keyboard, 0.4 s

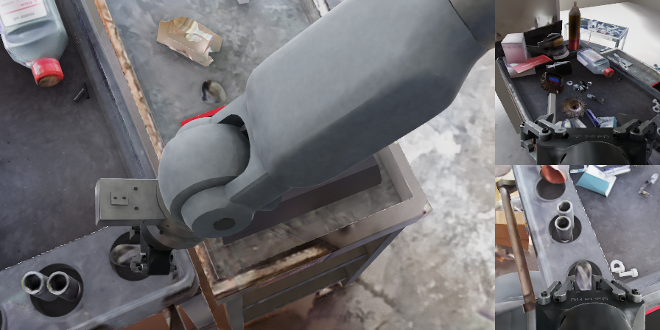R -142 839 166, -38 92 -3, -9 0 100, 27. L -462 691 130, 19 59 78, 98 -5 -20, 102. Camera 865, 0 95 32, 100 0 0

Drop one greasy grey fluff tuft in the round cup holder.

R> f7 s1 x6
